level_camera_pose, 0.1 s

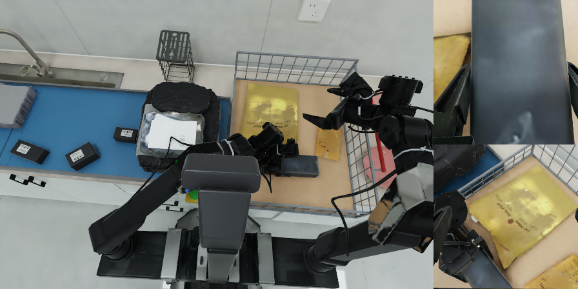R 278 586 383, -61 50 61, 71 1 70, 106. L 247 852 304, 76 64 -6, -7 -1 -100, 73. Camera 936, 0 91 41, 100 0 0
R570646346439550561571501570106 L562713326576564494493499400073

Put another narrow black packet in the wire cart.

R570646346439550561571500570106 L562716326576564494492499400085
